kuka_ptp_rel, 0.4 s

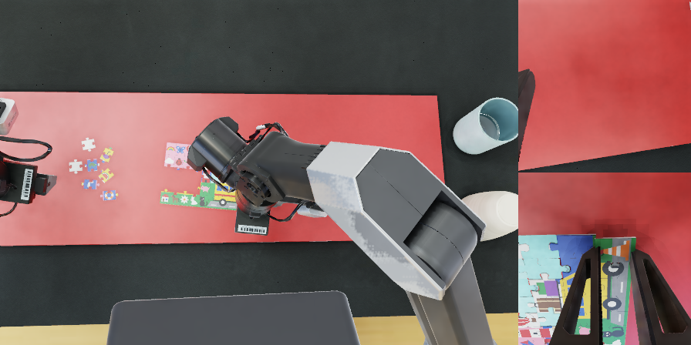R joints 47 128 -79 33 -9 144, 262 -65 27, 1 0 -100, -99 14 -1, 18. L joints -10 101 -44 7 1 2, 308 272 82, 27 -6 -96, -21 -98 1, 95. Camera 150 -3 852, 19 -9 -98, -4 -100 8

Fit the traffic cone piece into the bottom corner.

R: PTP_REL {A1 0.08, A2 0.06, A3 -0.21, A4 0.22, A5 -0.04, A6 0.28}
R: GRIP(16.3)
